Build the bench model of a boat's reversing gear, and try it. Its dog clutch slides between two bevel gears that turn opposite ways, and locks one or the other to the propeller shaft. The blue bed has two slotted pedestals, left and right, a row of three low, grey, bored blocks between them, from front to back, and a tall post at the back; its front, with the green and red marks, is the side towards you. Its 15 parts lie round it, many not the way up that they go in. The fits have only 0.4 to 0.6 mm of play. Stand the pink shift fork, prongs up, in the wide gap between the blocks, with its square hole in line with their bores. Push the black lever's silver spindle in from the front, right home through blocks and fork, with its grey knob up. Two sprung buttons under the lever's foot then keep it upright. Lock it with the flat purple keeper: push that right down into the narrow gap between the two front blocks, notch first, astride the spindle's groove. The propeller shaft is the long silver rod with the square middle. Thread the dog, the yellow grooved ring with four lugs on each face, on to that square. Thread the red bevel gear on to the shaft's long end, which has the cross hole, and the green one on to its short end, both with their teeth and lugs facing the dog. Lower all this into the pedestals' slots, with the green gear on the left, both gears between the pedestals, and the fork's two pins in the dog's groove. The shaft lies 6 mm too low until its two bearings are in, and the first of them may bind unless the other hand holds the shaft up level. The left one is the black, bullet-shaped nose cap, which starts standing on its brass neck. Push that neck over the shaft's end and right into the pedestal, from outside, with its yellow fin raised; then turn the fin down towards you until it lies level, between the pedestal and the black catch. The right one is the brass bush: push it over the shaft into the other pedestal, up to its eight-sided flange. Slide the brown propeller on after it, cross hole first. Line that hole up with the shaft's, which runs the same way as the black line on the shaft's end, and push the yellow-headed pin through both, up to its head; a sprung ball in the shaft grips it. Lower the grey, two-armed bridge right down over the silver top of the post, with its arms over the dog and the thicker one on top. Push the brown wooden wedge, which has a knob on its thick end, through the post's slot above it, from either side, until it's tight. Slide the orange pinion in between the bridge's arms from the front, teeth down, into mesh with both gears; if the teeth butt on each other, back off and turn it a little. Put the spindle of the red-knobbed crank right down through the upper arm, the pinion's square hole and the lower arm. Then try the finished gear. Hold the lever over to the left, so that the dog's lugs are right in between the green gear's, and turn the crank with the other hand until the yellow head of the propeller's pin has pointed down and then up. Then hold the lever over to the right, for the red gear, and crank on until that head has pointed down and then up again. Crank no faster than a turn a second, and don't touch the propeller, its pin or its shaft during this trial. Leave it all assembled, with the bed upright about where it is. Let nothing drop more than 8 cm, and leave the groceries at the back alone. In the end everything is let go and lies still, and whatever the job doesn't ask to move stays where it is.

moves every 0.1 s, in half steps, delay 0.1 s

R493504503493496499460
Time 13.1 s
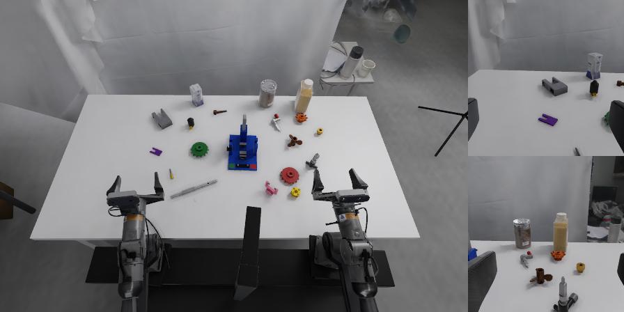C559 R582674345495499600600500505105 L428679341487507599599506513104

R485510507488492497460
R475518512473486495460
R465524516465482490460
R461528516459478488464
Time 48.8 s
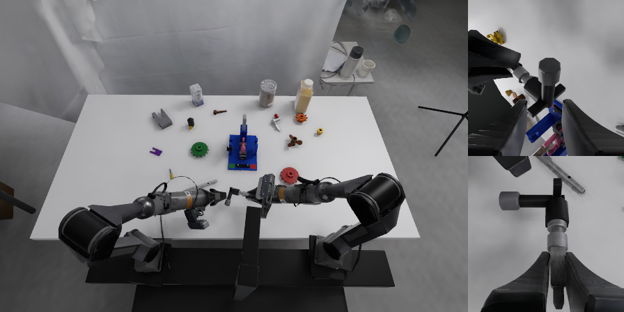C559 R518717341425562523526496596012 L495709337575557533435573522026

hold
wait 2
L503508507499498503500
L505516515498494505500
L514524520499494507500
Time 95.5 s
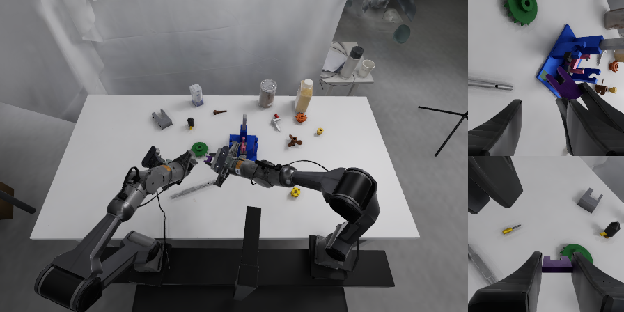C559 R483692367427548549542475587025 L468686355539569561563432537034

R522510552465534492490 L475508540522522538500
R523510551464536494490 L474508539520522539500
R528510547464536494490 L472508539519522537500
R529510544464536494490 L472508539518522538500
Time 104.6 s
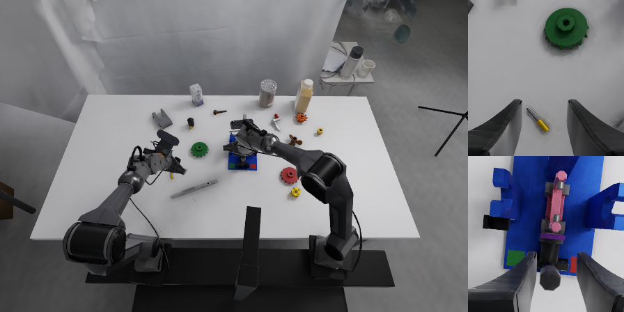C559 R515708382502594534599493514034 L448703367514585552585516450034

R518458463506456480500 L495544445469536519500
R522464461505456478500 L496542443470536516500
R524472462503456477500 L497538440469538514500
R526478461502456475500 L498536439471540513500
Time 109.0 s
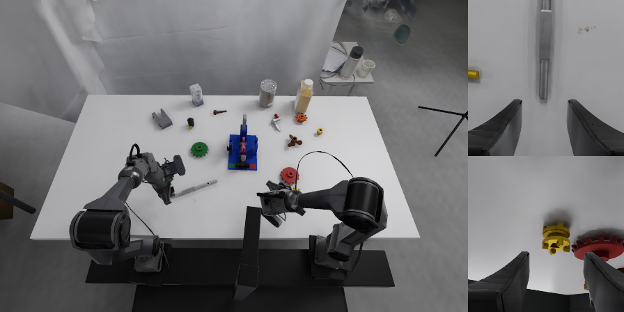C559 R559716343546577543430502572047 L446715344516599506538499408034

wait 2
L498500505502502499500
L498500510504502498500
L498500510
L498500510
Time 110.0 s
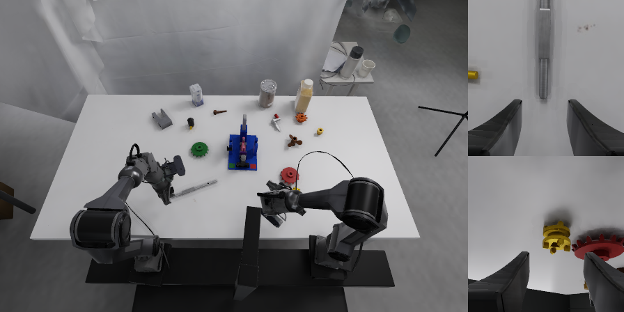C559 R559716343546577543430502572047 L446716344516599505537499407034

L501498506
L500498504
hold
hold
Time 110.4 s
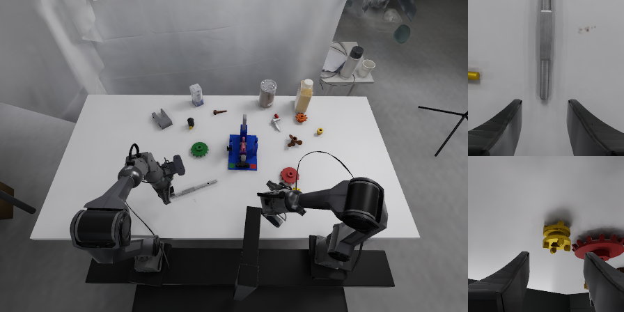C559 R559716343546577543430502572047 L446715345516598506537499407034

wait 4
L501500502
L500500504
hold
hold
hold
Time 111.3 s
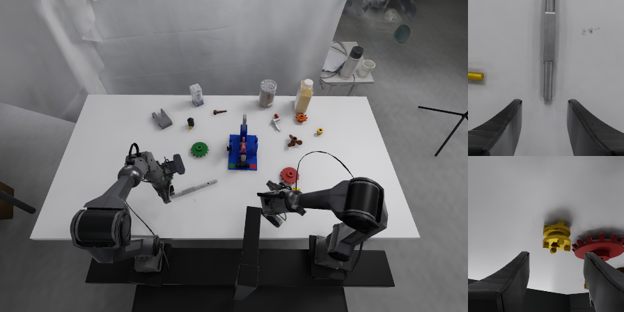C559 R559716343546577543430502572047 L446715346516598506537500407034

hold
L501502497498502501500
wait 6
L499500498498502501500
hold
hold
hold
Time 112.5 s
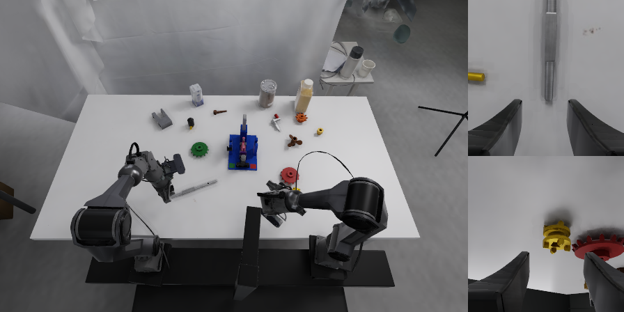C559 R559716343546577543430502572047 L446715346516599506537500407034

hold
L505518497
L510534498499498498500
L511550495
L511554495
L509548496
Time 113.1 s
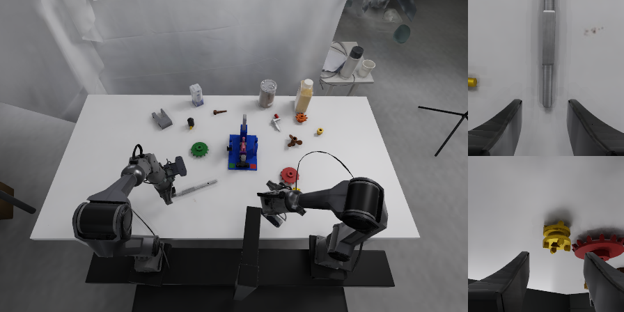C559 R559716343546577543430502572047 L447721346516599505537499407034

L507534497
L505528497
L505526496
L504526494
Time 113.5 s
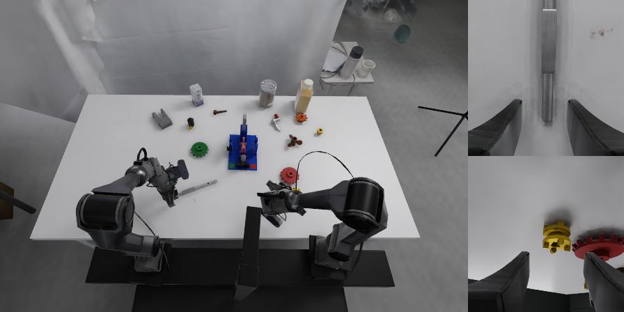C559 R559716343546577543430502572047 L448726346516599505537499407034

L505524496
L504518494
L504518494
L504518494
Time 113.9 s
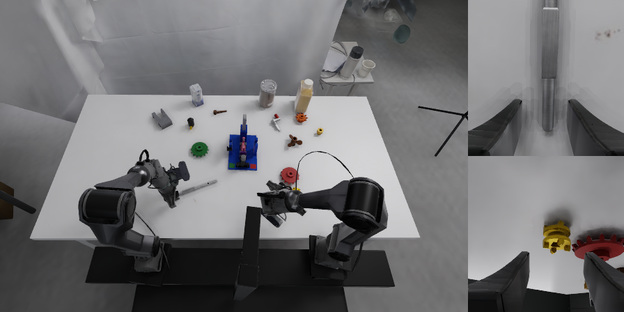C559 R559716343546577543430502572047 L448729346516598506537499407034

L502514495498500501500
L501506497499502503500
L500502496
L498502496
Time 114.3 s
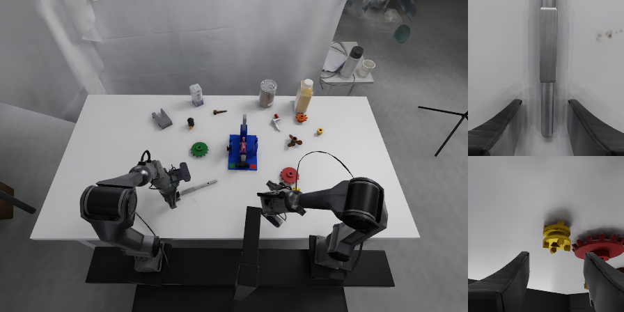C559 R559716343546577543430502572047 L449730346516599505535499406034

hold
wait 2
L501500497497498503500
L498500496493498510500
L497502497492498517500
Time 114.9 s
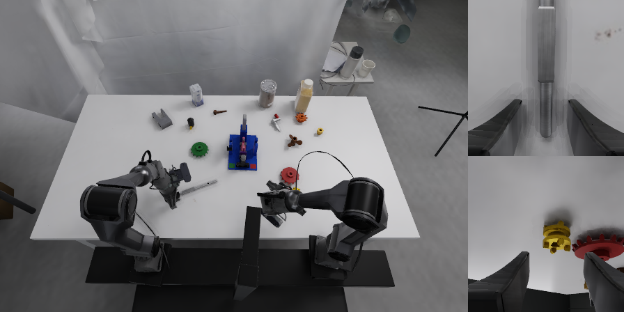C559 R559716343546577543430502572047 L449730346514599504535499406034

L497502497490498522500
L496502495490496520500
L496502495491496519500
L498502496494498511500
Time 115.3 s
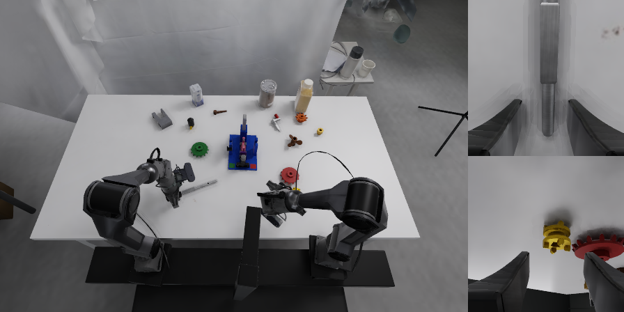C559 R559716343546577543430502572047 L448730346502600501536500407034

hold
hold
hold
hold
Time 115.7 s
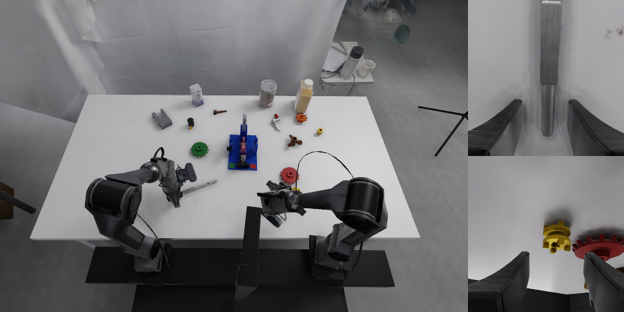C559 R559716343546577543430502572047 L448731346500600500537500407034

hold
hold
hold
hold
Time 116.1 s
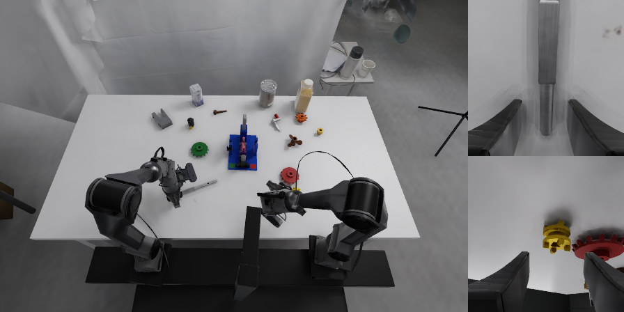C559 R559716343546577543430502572047 L448731346500600499537499407034

L500500500502500499466
L500500500502500499466
L500500500502500499482
L500500500502502499492
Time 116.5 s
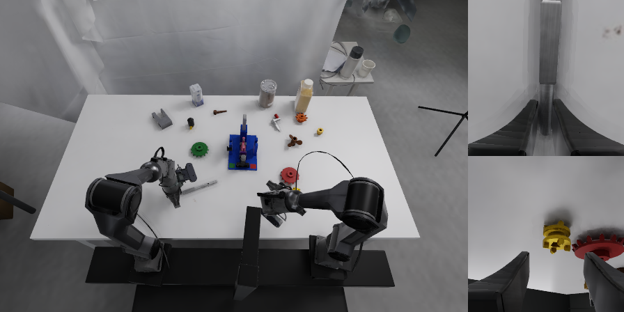C559 R559716343546577543430502572047 L448731346500600499537499407009

L500500500500502500492
L500500500500500500492
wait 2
R510508507501504497500
R519518513501508497500
R530532526501508497500 L498484501
R535544532502506499500 L496468502503498501492
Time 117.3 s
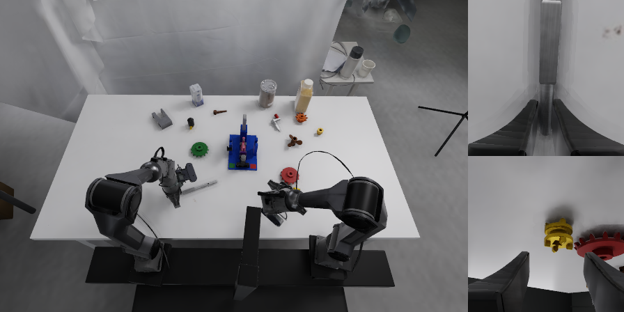C559 R562717345549576543432502574047 L448731346500600499537499407009

R530548532 L501452502504506500492
R526548528 L506442504508512498492
R519542522 L511450506514522498492
R515538517 L515462504519532498492
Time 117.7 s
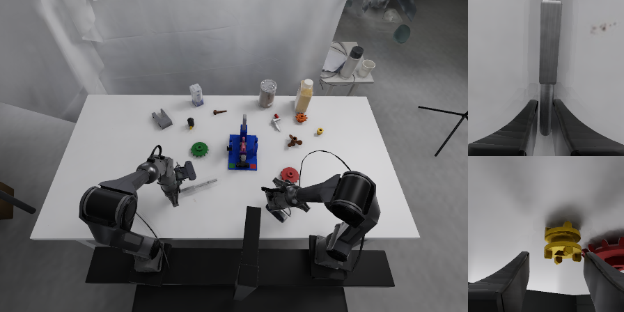C559 R567724349549576543433502574047 L449723346501600503532502405009

R510530513 L520470504523536498492
R508524507 L520474500523538498492
R502514504 L521474502526540499492
R496506500498498501500 L520472506528540498492
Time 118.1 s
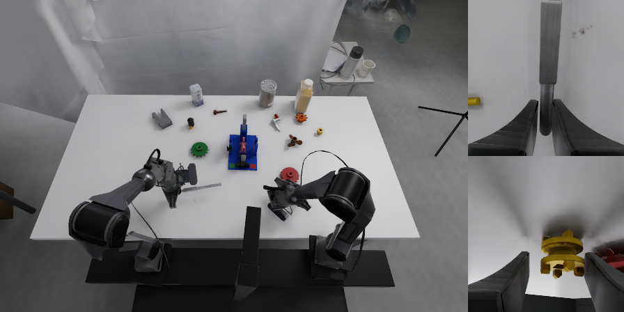C559 R568726351549576543433501574047 L452719345503599513512513402009

R496506500 L520472506529540500492
R496506500 L520472506530540499492
R497506499 L522472505530540499492
R496506500 L520474504529536500492
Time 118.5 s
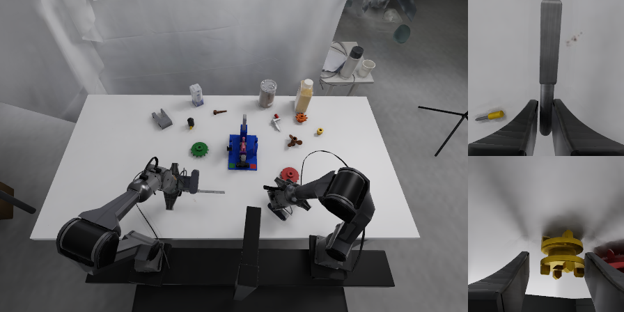C559 R568726351549576543433501574047 L455715345508596527490527404009

R496506500 L515480504522526501492
R496506500 L513482505520522500492
R496506500 L512482503520520500492
R497504499 L513480505520522500492
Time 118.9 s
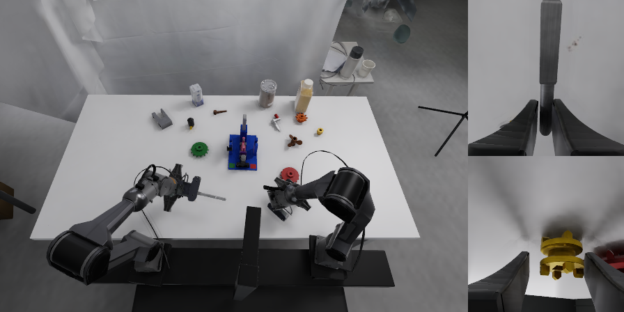C559 R568727351549576543433501574047 L457712345512593535476537410009

L512482503517518499492
L511482504515516500492
L512484503515516500492
L511486504513510499492
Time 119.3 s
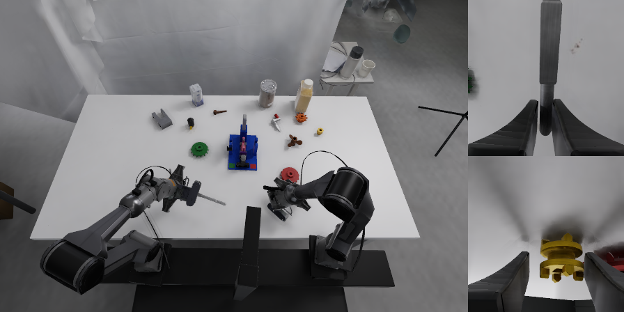C559 R568727351549576543433501574047 L458710345515590540466543416009

L507490506510506498492
L503492505505502497492
L503494505
L503494505
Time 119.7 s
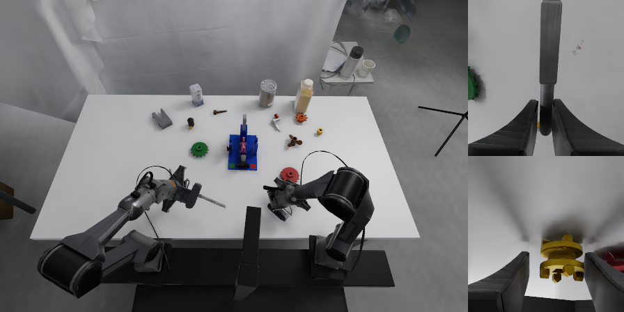C559 R568727351549576543432502574047 L459710345516590541463544418009

L504494505
L504494505
L502496504
hold
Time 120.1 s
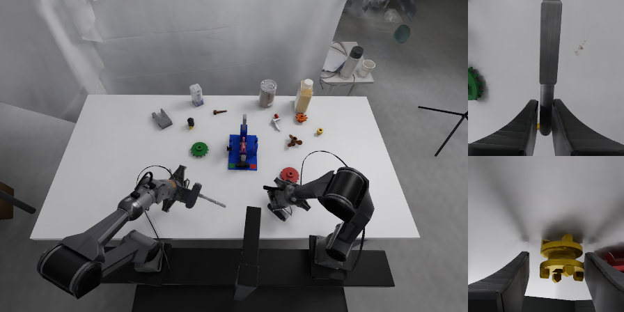C559 R568727351549576543432502574047 L459709345517589542463546419009

hold
hold
hold
R500500500500500500460
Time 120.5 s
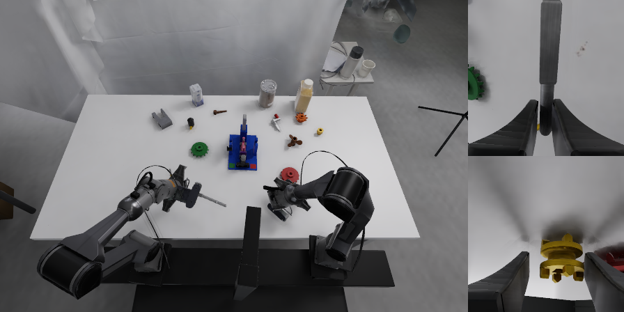C559 R568727351549576543432502574047 L459709345517589543464546419009

R500500500500500500460
R500500500500500500467
R500500500500500500467
R500500500500500500467
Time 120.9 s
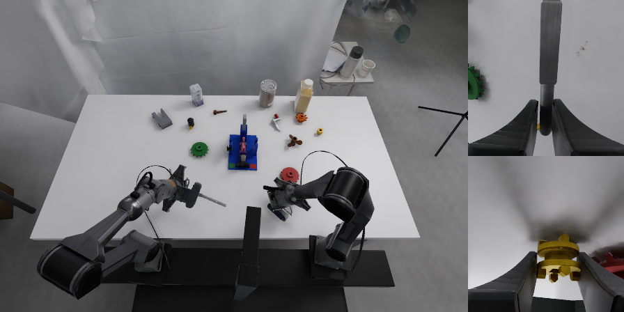C559 R568727351548576543432502574033 L459709345517589543464546419009

R500484500500504500490
R501466502502506499490
R489450496503504505490
R482442489501500511490
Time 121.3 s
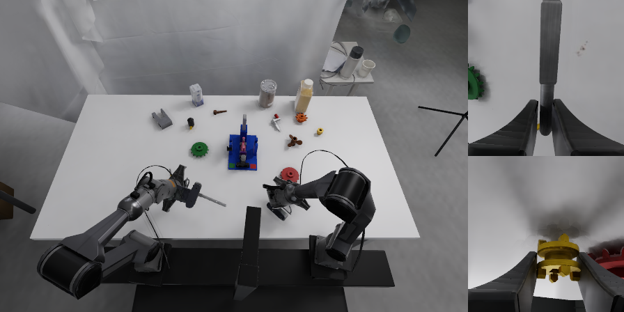C559 R567725351548577542433501574033 L459709345517589543464546419009

R459454477498498525490
R438470467494496536490
R453484473496498528490
R446492468495496531490
